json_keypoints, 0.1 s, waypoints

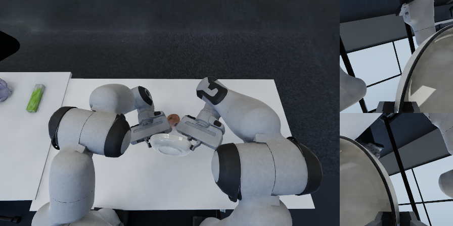R 316 -109 305, -88 47 -7, -47 -83 30, 6. L 330 54 253, -94 -28 17, 32 -91 26, 6. Camera 55 -31 1070, 47 2 -88, 8 -100 2
{"right": {"points": [420.9, -165.3, 313.8, 321.7, -97.7, 301.0, 309.3, -119.4, 308.8]}, "left": {"points": [442.9, 88.0, 232.6, 333.8, 41.9, 256.1, 325.4, 66.0, 249.3]}}

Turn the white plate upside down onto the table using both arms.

{"right": {"points": [411.9, -185.3, 311.6, 313.3, -116.2, 313.5, 304.2, -132.3, 321.1]}, "left": {"points": [429.8, 65.6, 225.1, 323.5, 25.5, 264.9, 316.8, 43.9, 260.6]}}
